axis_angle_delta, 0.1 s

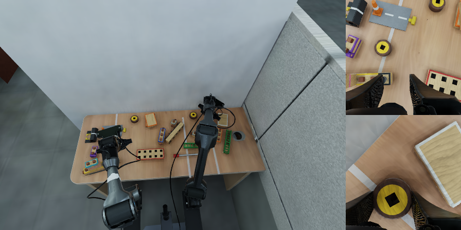R 483 -311 20, 18 -18 -97, -71 -70 0, 51. L 222 229 166, 37 12 -92, 32 -95 0, 37. Camera -173 -37 1026, 56 -3 -83, -4 -100 0

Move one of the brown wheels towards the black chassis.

right position: -0.2 0.3 2.5; rotation: -0.06 -0.21 0.98 0.8; gripper: 1.0
left rotation: -0.18 -0.06 0.98 0.1; gripper: 3.8
